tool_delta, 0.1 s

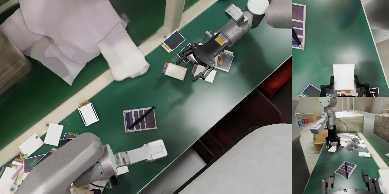R 118 707 318, -76 9 -65, -65 0 76, 60. L -93 800 56, 4 100 5, 33 4 -94, 43. Camera 844, 0 95 32, 100 0 0

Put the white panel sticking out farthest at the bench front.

R500500500500500500501 L513520503499505482496
